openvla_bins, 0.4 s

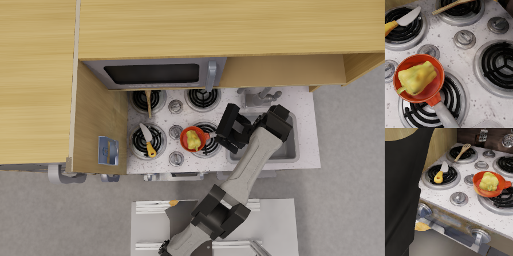R 110 20 905, -63 -14 76, 41 -90 18, 61. Camera 995, 0 -18 -98

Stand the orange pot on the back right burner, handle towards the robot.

116 127 145 132 118 112 207
